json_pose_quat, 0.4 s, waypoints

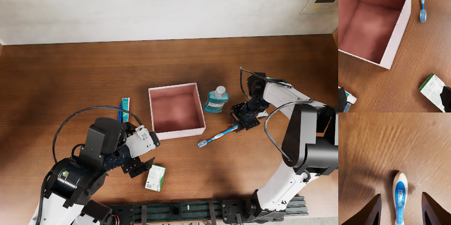R 302 -248 21, -21 23 -95, -90 -42 10, 37. L 205 95 200, 38 -50 -78, -89 -43 -16, 94. Camera 66 22 794, 37 -1 -93, -4 -100 -1
{"right": {"position": [0.302, -0.248, 0.021], "rotation": [0.041, -0.828, 0.539, 0.151], "gripper": 0.037}, "left": {"position": [0.205, 0.095, 0.200], "rotation": [0.108, 0.785, -0.521, 0.316], "gripper": 0.094}}

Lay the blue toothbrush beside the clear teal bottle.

{"right": {"position": [0.280, -0.254, 0.076], "rotation": [0.030, -0.828, 0.541, 0.148]}, "left": {"position": [0.204, 0.095, 0.199], "gripper": 0.095}}
